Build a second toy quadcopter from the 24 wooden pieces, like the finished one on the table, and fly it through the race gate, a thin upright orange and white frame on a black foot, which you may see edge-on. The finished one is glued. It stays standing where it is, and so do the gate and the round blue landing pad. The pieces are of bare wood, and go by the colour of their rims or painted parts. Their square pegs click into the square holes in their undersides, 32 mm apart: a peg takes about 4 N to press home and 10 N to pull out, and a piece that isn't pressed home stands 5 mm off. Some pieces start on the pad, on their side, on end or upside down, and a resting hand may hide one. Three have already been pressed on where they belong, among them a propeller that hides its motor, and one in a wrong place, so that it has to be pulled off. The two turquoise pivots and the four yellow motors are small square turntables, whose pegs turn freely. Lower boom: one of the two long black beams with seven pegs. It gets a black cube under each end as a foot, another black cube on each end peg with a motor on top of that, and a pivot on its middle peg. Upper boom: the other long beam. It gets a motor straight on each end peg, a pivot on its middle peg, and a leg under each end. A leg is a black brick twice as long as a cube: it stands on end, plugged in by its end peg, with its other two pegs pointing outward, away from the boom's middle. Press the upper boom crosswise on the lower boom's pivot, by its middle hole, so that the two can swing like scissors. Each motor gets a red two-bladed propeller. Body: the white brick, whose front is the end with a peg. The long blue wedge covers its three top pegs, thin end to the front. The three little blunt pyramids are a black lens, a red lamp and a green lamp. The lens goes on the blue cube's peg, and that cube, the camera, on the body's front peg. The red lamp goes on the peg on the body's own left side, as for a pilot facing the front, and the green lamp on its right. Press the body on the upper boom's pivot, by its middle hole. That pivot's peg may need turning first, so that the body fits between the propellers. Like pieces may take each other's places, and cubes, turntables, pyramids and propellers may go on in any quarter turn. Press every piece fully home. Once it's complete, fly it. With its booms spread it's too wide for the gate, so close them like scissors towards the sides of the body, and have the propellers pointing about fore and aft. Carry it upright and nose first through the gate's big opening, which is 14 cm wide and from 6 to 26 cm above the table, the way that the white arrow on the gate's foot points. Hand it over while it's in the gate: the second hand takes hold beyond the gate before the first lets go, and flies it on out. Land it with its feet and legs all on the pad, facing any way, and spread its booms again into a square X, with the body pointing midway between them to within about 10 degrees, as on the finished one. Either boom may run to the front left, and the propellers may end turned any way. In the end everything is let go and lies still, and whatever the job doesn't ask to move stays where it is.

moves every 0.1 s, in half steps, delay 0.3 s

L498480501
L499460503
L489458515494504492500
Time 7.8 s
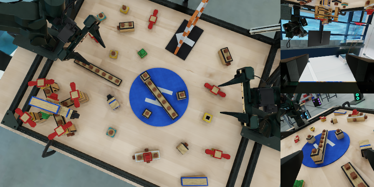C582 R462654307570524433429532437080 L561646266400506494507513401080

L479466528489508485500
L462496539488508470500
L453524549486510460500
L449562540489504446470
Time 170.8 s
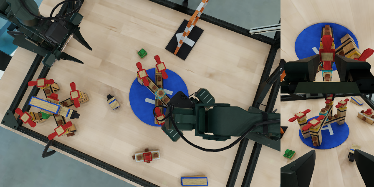C582 R456645303576549457450500413048 L531665258481596519427499432031

L503500501500546500490
L501498502498536501490
L500500500500516500490
hold
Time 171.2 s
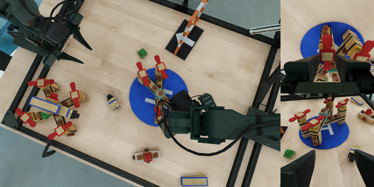C582 R456645303576549457450500413048 L531665259487596523411499454031

hold
hold
hold
hold
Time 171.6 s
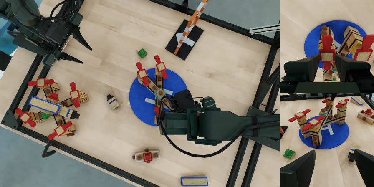C582 R456645303576549457450500413048 L532665259490596525407499464031

hold
L500500500500500500520
L500498500500500500520
L502480495500500500515
L504460488
L514434471500490506500
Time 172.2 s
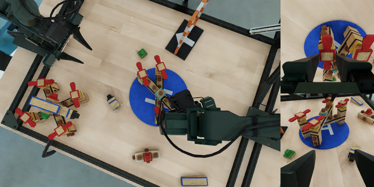C582 R456645303576549457450500413048 L532665259489596525407499464041

L526418457502480510500
L524436453503470514500
L516458455504466516500
L495492446507452523500
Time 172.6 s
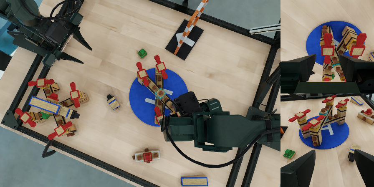C582 R456645303576549457450500413048 L533656255487596525408497460049

L480512435510440530500
L470532428516432534500
L467538425520432537500
L474536426520436539500
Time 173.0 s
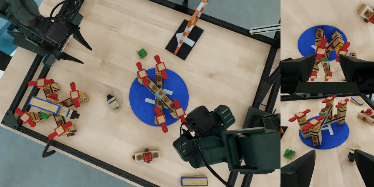C582 R456645303576549457450500413048 L535650244467592522424488436049

L481534428520440539500
L487536436519446536500
L486538445518454534500
L481540458517462530500
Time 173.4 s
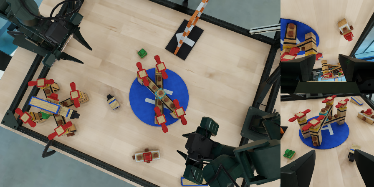C582 R456645303576549457450500413048 L530657229437577510465483408049

L477546466514468524500
L472554484512476519500
L469560493509482518500
L468560500509486516500
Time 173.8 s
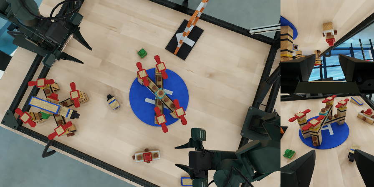C582 R456645303576549457450500413048 L527664220422562497496490401049

L470558501509488511500
L472542501505494507500
L476532499
L486516497
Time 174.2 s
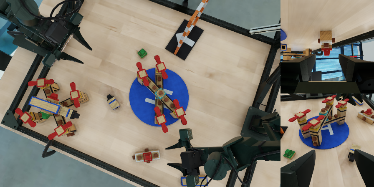C582 R456645303576549457450500413048 L521675218415552490510497401049

L496504500
hold
hold
hold
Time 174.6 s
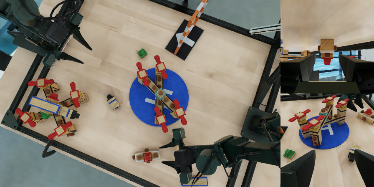C582 R456645303576549457450500413048 L517682218414550489513500401049

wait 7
L491508499
L484516498
L477522496
L473524498
R508492493 L475522497500500500492
R518482486 L481518497500498500492
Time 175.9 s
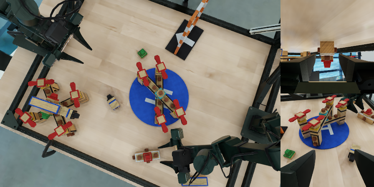C582 R456645303576549457450500413048 L516684217414550489513500401049

R537470470498498501500 L490510497500498500474
R551466460498494501500 L497502499500500500478
R563470444498494501500 L501502502502500499487
R570480433499494503500 L500502500500500500490
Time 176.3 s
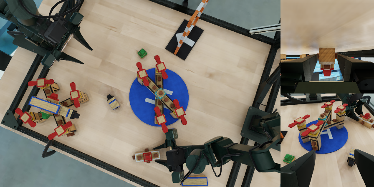C582 R458641301576547456450500413048 L511688217414550488514499401039

R573492420 L504490500500500500490
R573500414501496502500 L507478501500500500490
R571516404501494502500 L511464506499508498490
R567524399501494502500 L511460511498516496490
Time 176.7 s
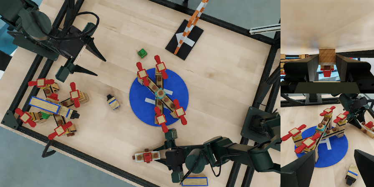C582 R471638289576550459453499412048 L511688217414550488514500401032

R559542396 L498472522498538496490
R556552393500496500500 L487488531498554494490
R545568393500494500500 L482498531500560500490
R540576391498494501500 L484506530502558504490
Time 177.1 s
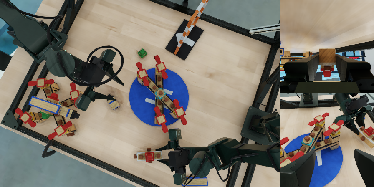C582 R484642270577551462456499410048 L512682218415552495506499400032

R528592395 L490522519502538506490
R521596398499496498500 L493534509502522504490
R517594415 L500536504501508502490
R514586427499496498500 L500526500
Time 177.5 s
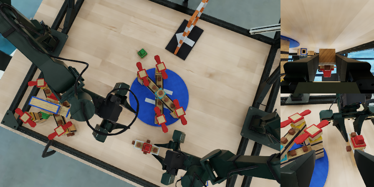C582 R492654251578552464459500409048 L509682223418552524472500404032

R520562455 L500514500
R528540473
R520516490
R507504495
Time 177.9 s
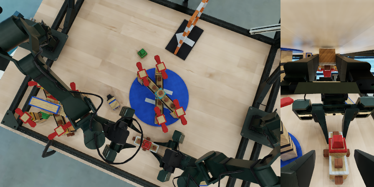C582 R496675233579551466461500408048 L509688225420550532462499407032

R497500499
R498502501
hold
hold
